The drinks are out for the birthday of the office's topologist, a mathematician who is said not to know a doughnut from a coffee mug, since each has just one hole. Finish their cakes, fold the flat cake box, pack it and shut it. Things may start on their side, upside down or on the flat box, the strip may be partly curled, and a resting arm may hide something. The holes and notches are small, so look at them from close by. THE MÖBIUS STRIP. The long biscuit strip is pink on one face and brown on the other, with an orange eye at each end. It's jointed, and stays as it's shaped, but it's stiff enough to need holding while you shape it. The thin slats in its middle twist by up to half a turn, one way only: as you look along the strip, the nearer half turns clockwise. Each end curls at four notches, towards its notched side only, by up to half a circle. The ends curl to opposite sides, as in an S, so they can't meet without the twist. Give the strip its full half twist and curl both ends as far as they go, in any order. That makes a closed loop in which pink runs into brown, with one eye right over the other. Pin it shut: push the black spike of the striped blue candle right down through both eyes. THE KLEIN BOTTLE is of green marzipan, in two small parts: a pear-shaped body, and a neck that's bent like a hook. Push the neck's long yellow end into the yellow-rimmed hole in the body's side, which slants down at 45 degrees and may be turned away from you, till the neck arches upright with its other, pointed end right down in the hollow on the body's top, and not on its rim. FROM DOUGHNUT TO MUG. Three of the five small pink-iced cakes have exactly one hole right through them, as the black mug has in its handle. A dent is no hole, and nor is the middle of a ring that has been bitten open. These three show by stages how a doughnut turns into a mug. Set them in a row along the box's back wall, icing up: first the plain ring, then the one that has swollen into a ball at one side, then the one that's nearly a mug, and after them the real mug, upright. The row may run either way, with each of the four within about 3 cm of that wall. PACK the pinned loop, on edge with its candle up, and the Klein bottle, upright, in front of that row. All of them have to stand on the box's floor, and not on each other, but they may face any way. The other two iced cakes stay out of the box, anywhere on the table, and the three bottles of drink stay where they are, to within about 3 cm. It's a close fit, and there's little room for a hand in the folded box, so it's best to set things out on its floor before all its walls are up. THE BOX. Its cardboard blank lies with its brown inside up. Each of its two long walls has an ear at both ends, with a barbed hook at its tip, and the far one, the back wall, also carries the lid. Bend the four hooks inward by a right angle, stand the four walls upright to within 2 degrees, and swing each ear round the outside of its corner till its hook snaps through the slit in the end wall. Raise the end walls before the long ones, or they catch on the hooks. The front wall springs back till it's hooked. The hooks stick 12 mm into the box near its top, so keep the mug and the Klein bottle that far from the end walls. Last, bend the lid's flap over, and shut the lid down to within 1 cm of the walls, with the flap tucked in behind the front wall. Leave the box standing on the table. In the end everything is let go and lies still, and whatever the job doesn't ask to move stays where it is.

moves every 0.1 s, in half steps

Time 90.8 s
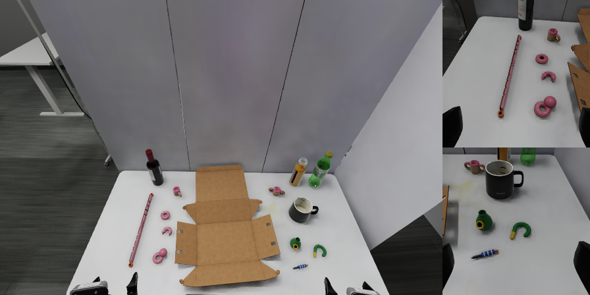C545 R588684289513549586599494489100 L421680296491552585599500511099

L501488514492500500460
L502474528484500501460
L503462550474500501460
L504456568468500502467
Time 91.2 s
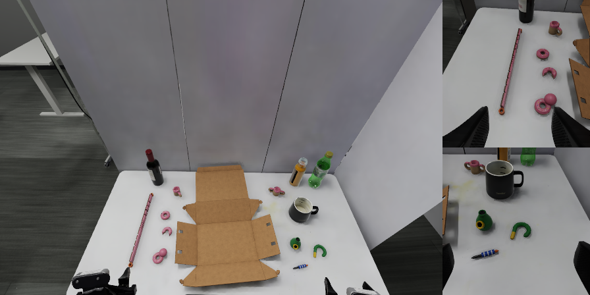C545 R588684289513549586599494489100 L422677300491561579599501511046

L503466554478500501479
L503474560478502501493
L502480570476502503500
L502482572476502503500
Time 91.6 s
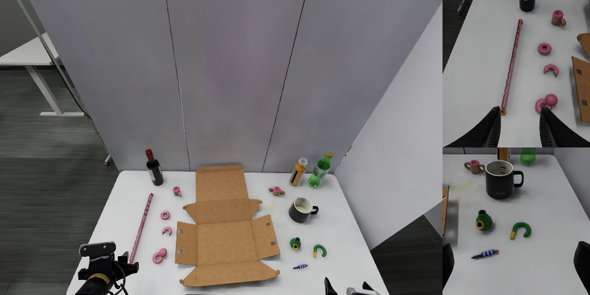C545 R588684289513549586599494489100 L422673310490572569599504511033

L500490576476502503500
L499496582474502503500
L497502582474504503500
L495512584476504503500
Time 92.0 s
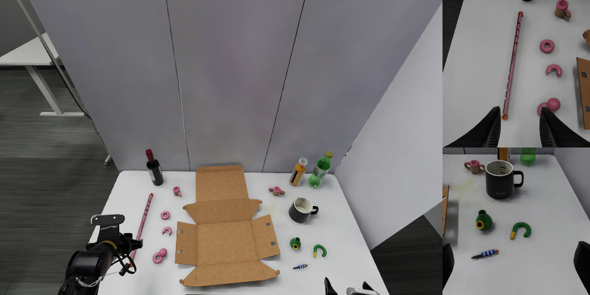C545 R588684289513549586599494489100 L421673322489581557599508508033

L495520584476504501500
L493524585476504499500
L491530585476504499500
L491538581478504499500
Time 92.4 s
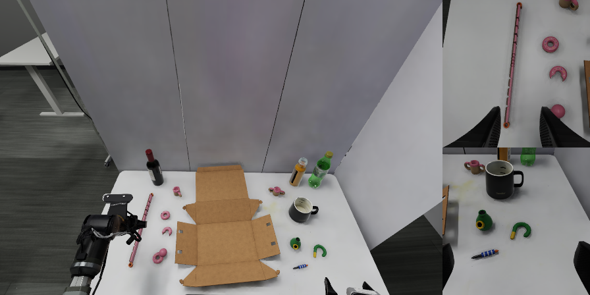C545 R588684289513549586599494489100 L420678336489589544599509505033

L490546579476504499500
L488550575478504497500
L486554573480504497500
L486558567480504497500
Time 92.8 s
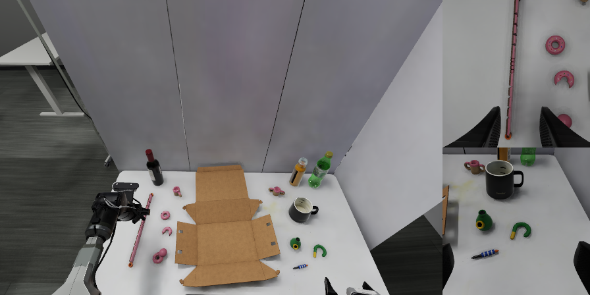C545 R588684289513549586599494489100 L418687347491594532600509502033

L486562563480504497500
L485566561482502495500
L485568559482502495500
L485572553482502495500
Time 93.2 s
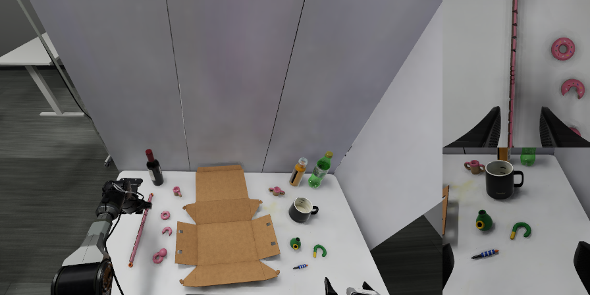C545 R588684289513549586599494489100 L415698357493597521600507500033

L483574549482504495500
L483576545484502495500
L484574541484502495500
L486568535486502495500
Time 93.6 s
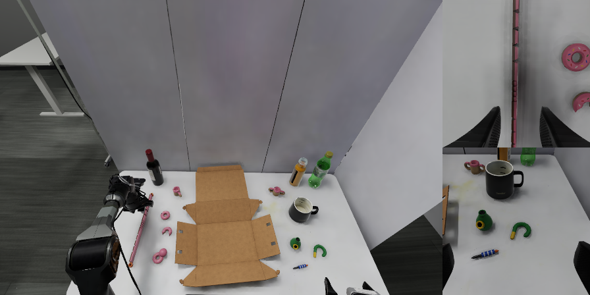C545 R588684289513549586599494489100 L412710364495599512600505498033

L490560529488502495500
L491550521490502497500
L495530512494500496500
L495526510496500498500
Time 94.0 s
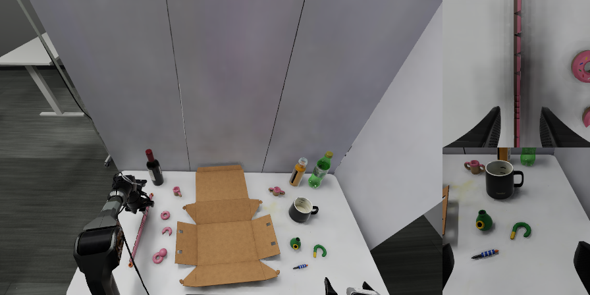C545 R588684289513549586599494489100 L411718367497600506600503497033

L496524508496500498500
L496524508496500496500
L496524508496500496500
L497520510
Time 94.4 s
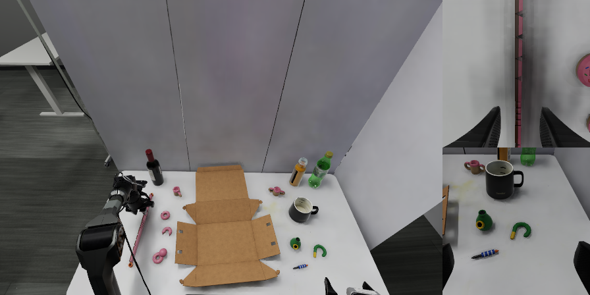C545 R588684289513549586599494489100 L410721367498600504600502497033

L496520508496500498500
L496520508
L496518506
L498512504
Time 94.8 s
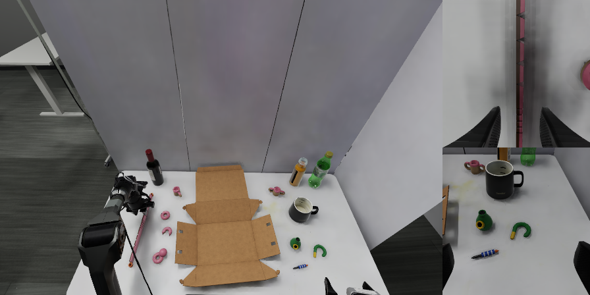C545 R588684289513549586599494489100 L410724368498600502600502497033

L498506504
L498504504
L498502504
L498502504
L500502504
L500504504
L500504504
L500504504
L500504504
L500504504
hold
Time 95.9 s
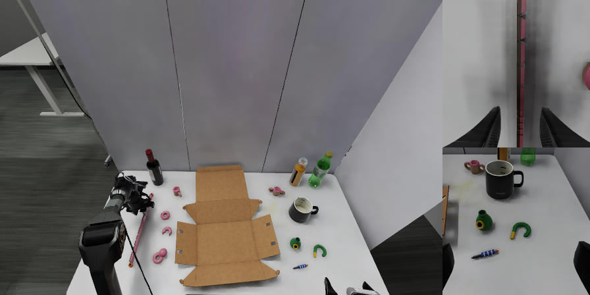C545 R588684289513549586599494489100 L410725368498600502600502497033

hold
hold
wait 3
L500516500
L500532500498502500500
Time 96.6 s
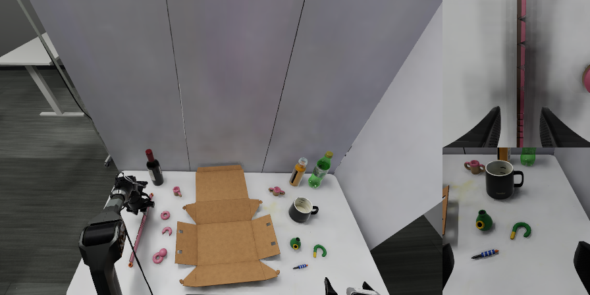C545 R588684289513549586599494489100 L409725369498600503600502496033

L500546498
L502550494
L502546492
L502530494
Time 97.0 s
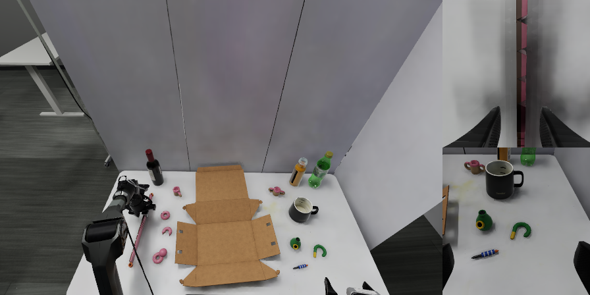C545 R588684289513549586599494489100 L409732370499600503600502496033

L502524494
L502522492
L502524492
L502524492
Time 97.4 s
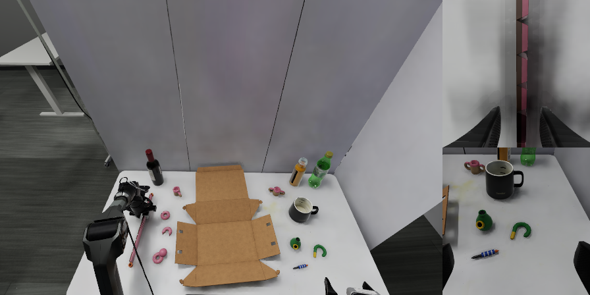C545 R588684289513549586599494489100 L409735370499600503600502496033

L502524492
L502524492
L501520490
L501514490
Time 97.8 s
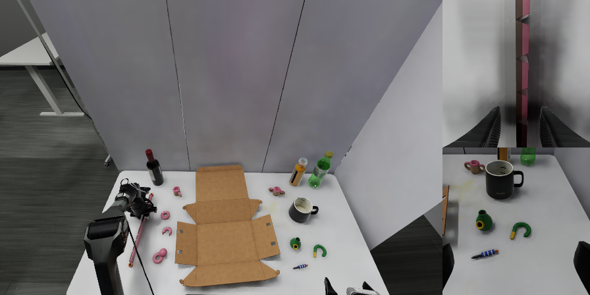C545 R588684289513549586599494489100 L409738370499600503600502496033

L502508492
L502506492
L502506492
L502504492
L502504492
L502504492
L502504492
L502504492
L502504492
L502504494
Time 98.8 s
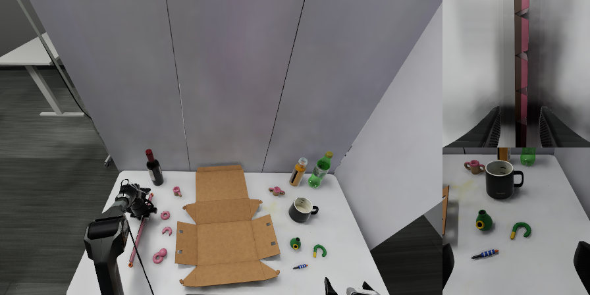C545 R588684289513549586599494489100 L409738369499600502600501496033

hold
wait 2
L500500498500500500492
L500500498500500500492
L500500500500500500485
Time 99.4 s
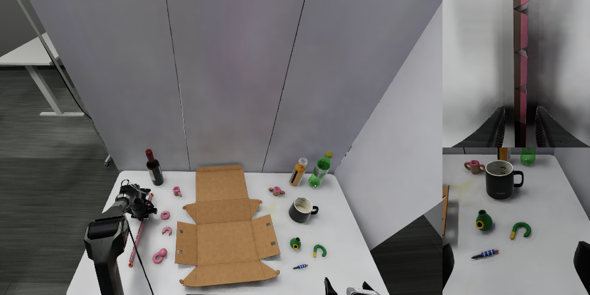C545 R588684289513549586599494489100 L409739368499600502600501496023

L500498502500500500485
L500498502500500500488
L500498502500500500491
L500498502500500500493
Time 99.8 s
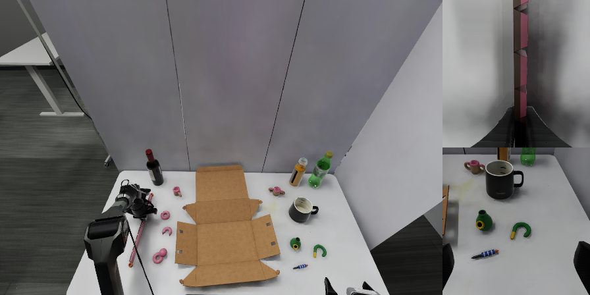C545 R588684289513549586599494489100 L409739368499600502600501496008

L500498502500500500494
L500498502500500500495
L500498502500500500495
hold
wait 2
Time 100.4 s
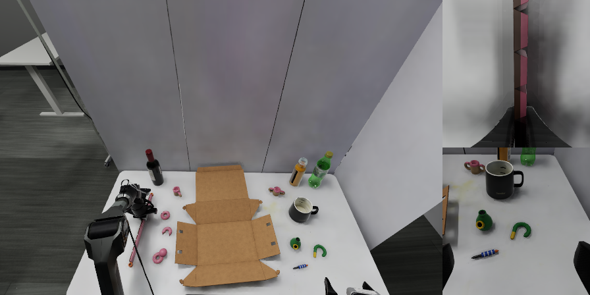C545 R588684289513549586599494489100 L409739369499600502600501496008

hold
R503492512490500501500 L504478500
R503482526480500501500 L508458500502500498493
R506482540470500502500 L528440492502494494493
R509484550466500500500 L545426485501490490493
